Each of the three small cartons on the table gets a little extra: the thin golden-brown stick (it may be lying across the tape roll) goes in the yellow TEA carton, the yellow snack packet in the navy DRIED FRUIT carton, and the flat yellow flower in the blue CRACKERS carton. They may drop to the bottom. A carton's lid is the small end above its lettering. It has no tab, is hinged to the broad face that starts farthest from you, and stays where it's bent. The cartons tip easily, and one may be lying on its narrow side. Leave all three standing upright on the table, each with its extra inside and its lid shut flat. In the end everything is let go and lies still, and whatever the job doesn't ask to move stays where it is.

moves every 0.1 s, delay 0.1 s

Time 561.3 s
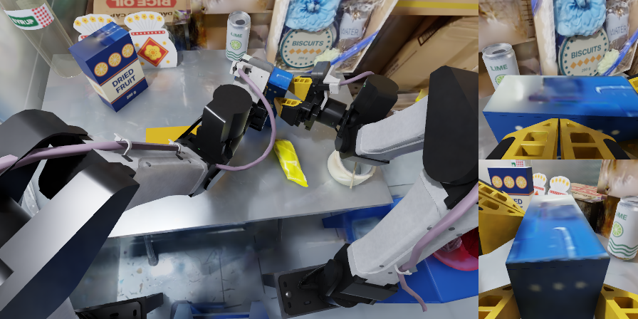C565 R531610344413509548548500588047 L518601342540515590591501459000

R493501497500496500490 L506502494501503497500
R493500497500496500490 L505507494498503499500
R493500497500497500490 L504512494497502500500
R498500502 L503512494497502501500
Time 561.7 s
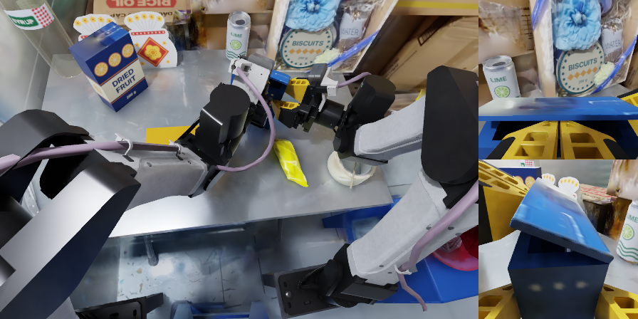C565 R528611342410508543543499590047 L519598343541510590591500458000

R502500505 L503513494496502501500
R503500505 L503513494496502501500
R504500505 L503513494496502501500
R503500505 L503513494496501501500
R503500505 L503512494496501501500
R504500505 L502512495497501501500
R503500505 L502512495497501501500
R503500505 L502511495497501501500
R503500505 L502511495497501501500
R503500505 L502511495497501501500
R503500505 L502511495497501501500
R503500505 L502511495497501501500
R503500504 L502511495497501501500
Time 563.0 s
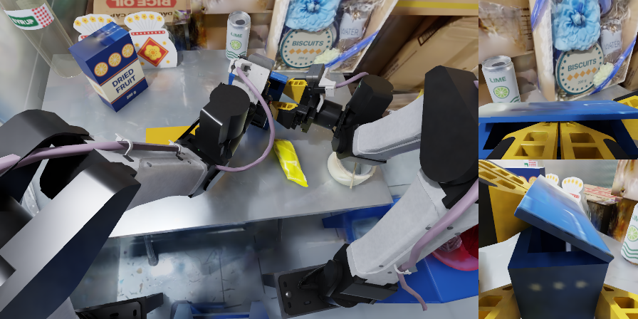C565 R528611341410508543543500590047 L519598343542510590591499458000

R503499504 L502511495497501501500
R503499503 L502511495497501501500
R502499503 L502511495497501501500
R502500502 L502511495497501502500
R502500502 L501511496497501502500
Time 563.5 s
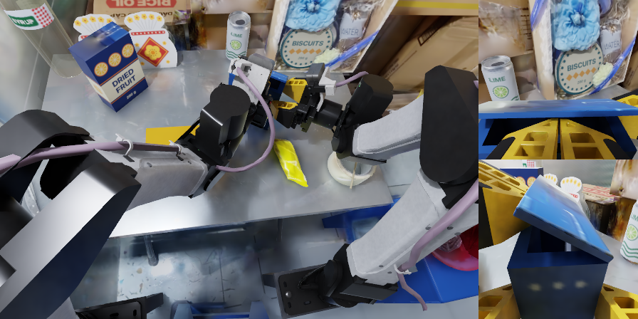C565 R528611342410509543544501590047 L519598342542510590591499458000

R502500502 L501510496497501502500
R502500501 L501510496
L501509496
L501509496
L503513500496501502500
L505517503495500503500
L510516512495500503500
L515515521496500503500
L513516517497501502500
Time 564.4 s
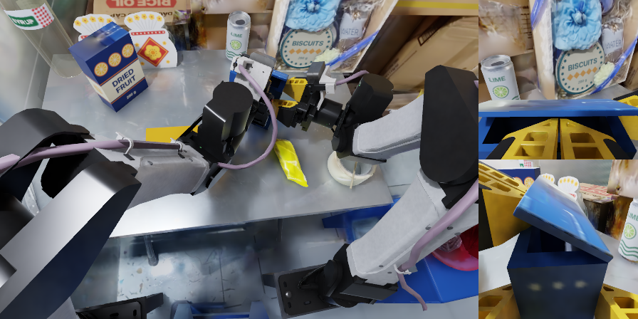C565 R529611343412509546546503589046 L521598345541512590591499459000

R498500496503497499490 L508517509497501503500
R497500494504496499490 L504519504496501503500
R497500494504496499490 L503519504496501503500
R497500494504496499490 L503516504496501503500
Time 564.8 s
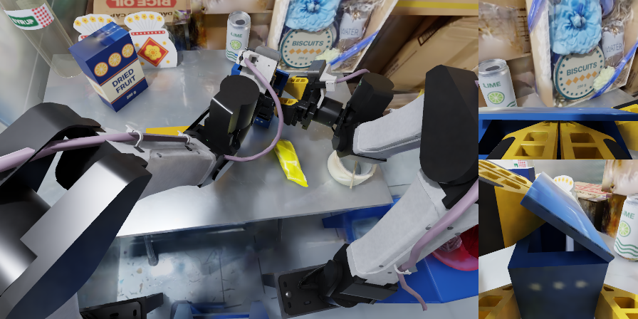C565 R529611344412510547547503588046 L522598346541511590591499459000

R497500494503497500490 L503514504496501503500
R497500494501497501490 L501511502497501503500
R497500494499497501490 L499508500497501503500
R497500494499496501490 L498505498497500503500
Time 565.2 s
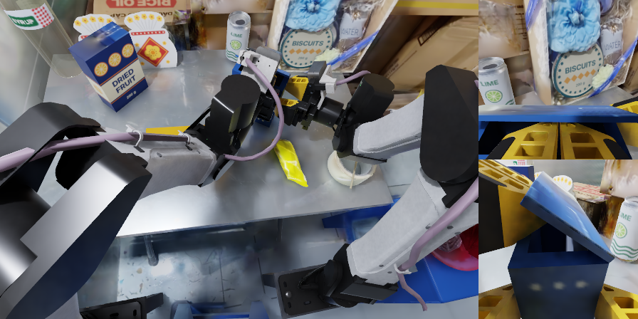C565 R529611344412510547548499588047 L522598346542512590591499458000

R497499494499497501490 L497502496498500503500
R497499495499497502490 L498499499
R498500496498497502490 L499496501
R498500496497498502490 L500493502
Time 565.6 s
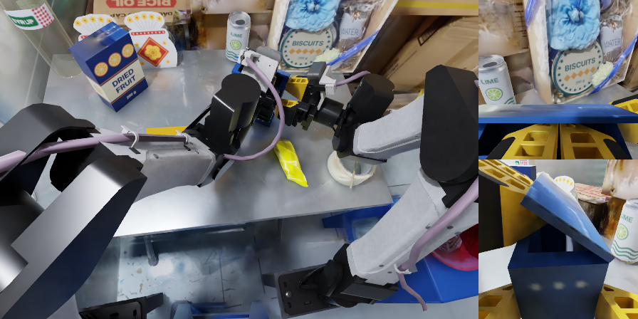C565 R529611344412509547547498588047 L522598346542515590591499458000

R498500497497498502490 L501489504
R498500497497498502490 L505486511
R498500497497498502490 L507484516
R498500497498498501490 L507483516
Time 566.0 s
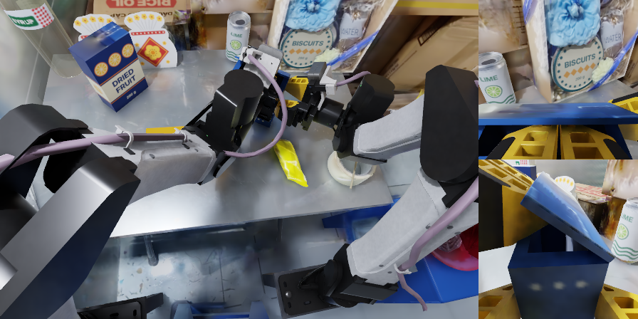C565 R530611344412509547547500588047 L523598346542519589590500457000

R496499496 L507483518503500499500
R495499496500497500490 L507483520504499498500
R496499497 L505483519504499498500
R497499498 L503484518504498498500
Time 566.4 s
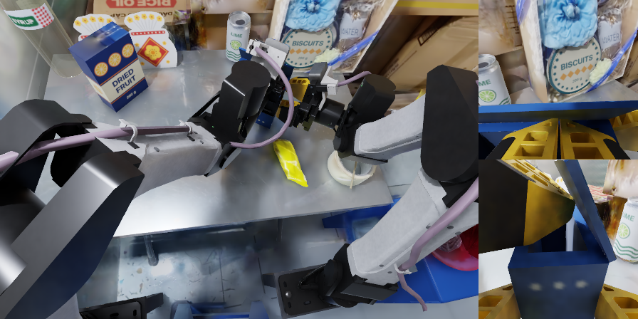C565 R530611343411509545546500589047 L526597349543520588590500456000

R497499499 L503484518504498499500
R497499499 L502485518504498499500
R497499500 L502486519504498499500
R498499500 L500486517503498499500
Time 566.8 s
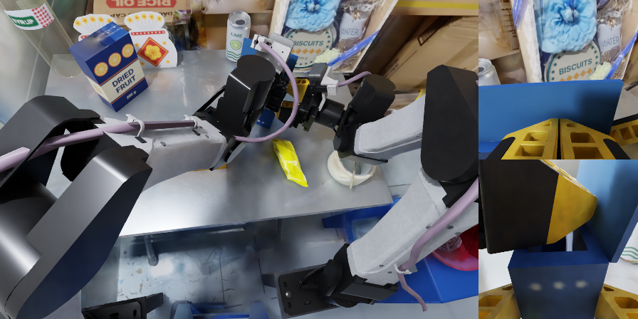C565 R529611343411509545545500589047 L527597351543519588590500456000

R498499500 L499487514503498499500
R498499500 L498487512504498499500
L498487511504498499500
L498487511504498499500
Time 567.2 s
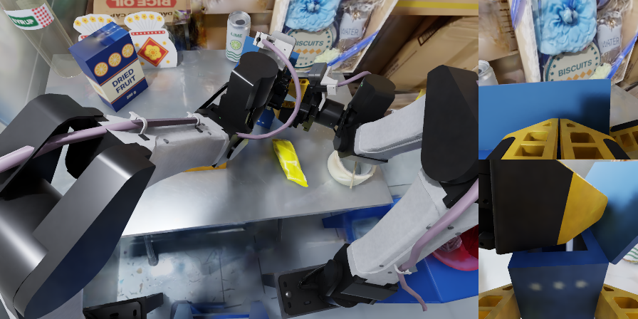C565 R529611343411509545545500589047 L528597352543520588590500456000

L498487512504498499500
L498488509503499499500
L497489507503499499500
L496491505
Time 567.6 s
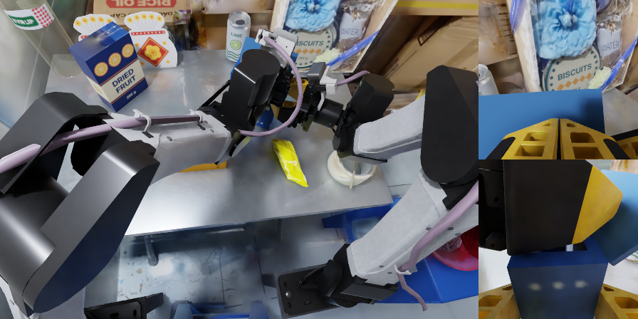C565 R528611342411509544544502590046 L529596353543519588590499456000

R503500502 L497492504
R504500503 L497492503
R504500503 L498493502
R504500504 L498493501
